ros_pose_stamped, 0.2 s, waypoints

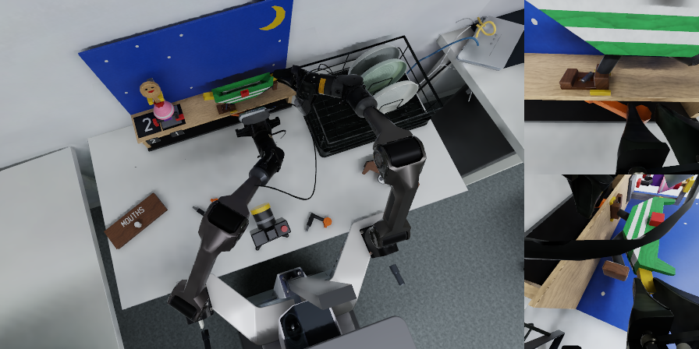R 535 -146 224, 64 72 -26, 0 34 94, 16. L 500 -48 104, 91 -1 -42, 0 -100 1, 31. Camera 23 72 1080, 26 -8 -96, -32 -95 0
right_pose: {position: {x: 0.5346, y: -0.1458, z: 0.2239}, orientation: {x: 0.194, y: 0.770, z: 0.540, w: 0.279}}
right_gripper: {position: 0.0160}
left_pose: {position: {x: 0.4996, y: -0.0483, z: 0.1036}, orientation: {x: 0.843, y: 0.001, z: 0.538, w: 0.006}}
left_gripper: {position: 0.0311}

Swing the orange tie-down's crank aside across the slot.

right_pose: {position: {x: 0.5344, y: -0.1455, z: 0.2240}, orientation: {x: 0.195, y: 0.772, z: 0.538, w: 0.277}}
right_gripper: {position: 0.0000}
left_pose: {position: {x: 0.5012, y: -0.0484, z: 0.1006}, orientation: {x: 0.843, y: -0.005, z: 0.538, w: -0.003}}
left_gripper: {position: 0.0324}
